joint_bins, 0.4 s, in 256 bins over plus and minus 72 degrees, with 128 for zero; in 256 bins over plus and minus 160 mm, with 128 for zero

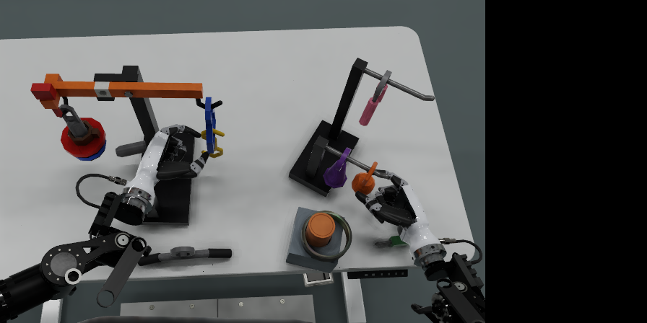R joints -6 -37 61 74 -41 3 23, 405 -302 94, 62 67 40, 78 -54 -31, 58, tips -68 104 189, -73 181 204, -73 119 151, -92 124 140, -112 128 130. L joints -42 10 -15 -73 48 43 4, 488 2 136, 33 -94 0, 94 33 0, 34, tips 49 110 185, 52 181 195, 53 127 144, 74 131 135, 95 135 126. Camera 82 -48 894, 44 -3 -90, -7 -100 0

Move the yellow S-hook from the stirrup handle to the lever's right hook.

128 128 128 128 128 128 128 177 128 127 128 128 128 128 128 128 128 128 128 128 128 128 128 128 124 128 133 128 127 127 89 128 128 128 128 128 128 128 128 128 128 128 128 128 128 128
